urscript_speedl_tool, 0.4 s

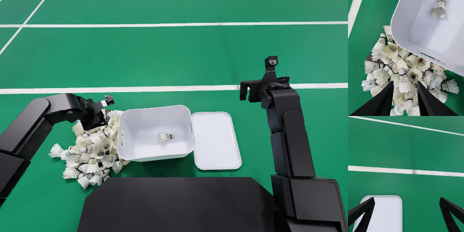R 304 428 383, 11 54 83, 98 -17 -1, 99. L -284 549 300, 18 95 25, 50 13 -85, 35. Base. Camera 798, 0 86 50, 100 0 0

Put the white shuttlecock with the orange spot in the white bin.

speedl(in_tool([0.000, 0.000, 0.000, 0.00, 0.00, 0.00]), a=5) # right
rq_move(2) # right
speedl(in_tool([-0.104, -0.052, -0.007, -0.02, 0.09, -0.18]), a=5) # left
rq_move(164) # left
set_base([0.000, 0.000, 0.000])
